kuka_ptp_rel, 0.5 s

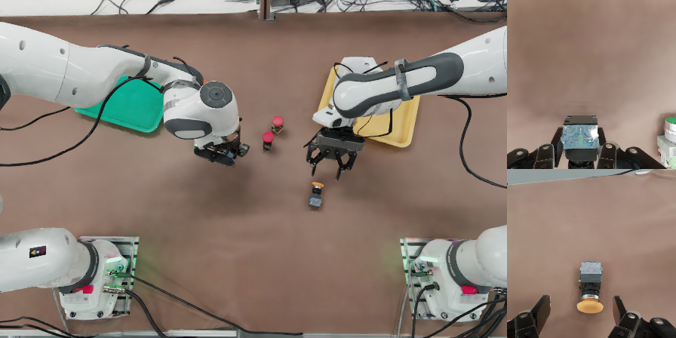R joints -7 29 43 -127 13 119 -139, 259 -176 80, -67 14 -73, 21 98 0, 68. L joints 11 39 -58 -127 53 137 115, 353 126 47, 0 1 -100, 34 94 1, 36. Camera -12 32 936, 33 2 -95, 0 -100 -2

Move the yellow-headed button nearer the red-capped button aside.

R: PTP_REL {A1 0.10, A2 0.35, A3 0.28, A4 -0.35, A5 0.00, A6 0.79, A7 0.42}
L: PTP_REL {A1 -0.04, A2 0.13, A3 0.01, A4 0.03, A5 0.17, A6 0.13, A7 -0.13}
L: GRIP(0.0)
